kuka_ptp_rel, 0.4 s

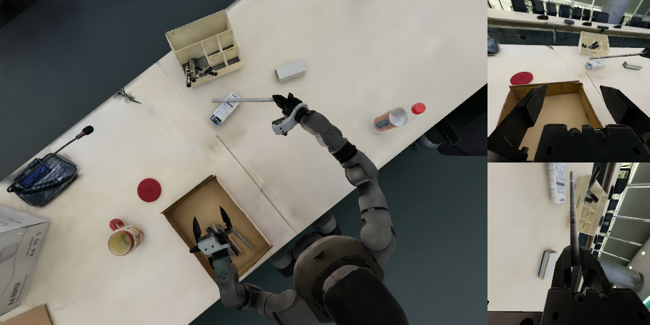R joints -57 -42 22 31 -42 0 38, 474 -205 139, 85 11 -51, 49 13 86, 12. L joints -16 34 33 -42 -61 76 4, 317 185 167, 90 -27 -33, -24 -96 12, 81. Camera 345 27 901, 4 -3 -100, -62 -79 0

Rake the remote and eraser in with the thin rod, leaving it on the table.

R: PTP_REL {A1 0.24, A2 0.05, A3 -0.24, A4 -0.42, A5 -0.37, A6 -0.07, A7 -0.02}
R: GRIP(0.0)
L: PTP_REL {A1 0.58, A2 0.00, A3 -0.33, A4 0.09, A5 0.31, A6 -1.04, A7 -0.27}
L: GRIP(81.8)
